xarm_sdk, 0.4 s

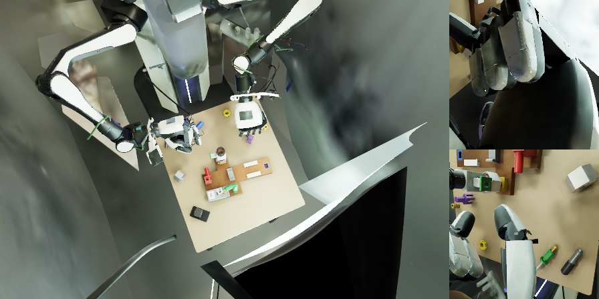R 359 -86 137, 11 51 -86, 11 -86 -50, 24, tips 43 99 65, 46 48 71, 22 75 5, 35 74 -9, 46 75 -28. L 346 134 94, -8 -31 -95, 95 -31 2, 15, tips 39 -94 70, 39 -52 72, 22 -73 14, 36 -74 -2, 51 -73 -16. Camera 766 -135 1452, -26 10 -96, 37 93 0
right.set_servo_cartesian([358.7, -86.1, 137.4, -149.9, -8.6, 2.2])
right.set_gripper_position(221)
right.move_thumb(43.4, 98.7, 65.4)
right.move_index(45.6, 48.0, 71.2)
right.move_middle(21.8, 74.6, 5.2)
right.move_ring(35.1, 74.4, -8.8)
right.move_little(46.2, 74.6, -28.1)
left.set_servo_cartesian([345.7, 134.1, 94.1, 178.5, 18.6, 71.4])
left.set_gripper_position(136)
left.move_thumb(39.4, -93.9, 70.4)
left.move_index(38.9, -51.6, 72.1)
left.move_middle(22.0, -73.2, 13.8)
left.move_ring(35.5, -74.0, -1.8)
left.move_little(50.5, -73.1, -16.0)

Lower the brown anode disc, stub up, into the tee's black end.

right.set_servo_cartesian([358.7, -86.1, 137.3, -149.9, -8.5, 2.2])
right.set_gripper_position(275)
right.move_thumb(43.5, 97.9, 65.2)
right.move_index(45.6, 48.2, 71.2)
left.set_servo_cartesian([383.6, 61.0, 145.2, 177.7, 25.8, 71.4])
left.set_gripper_position(46)
left.move_thumb(39.4, -94.4, 70.5)
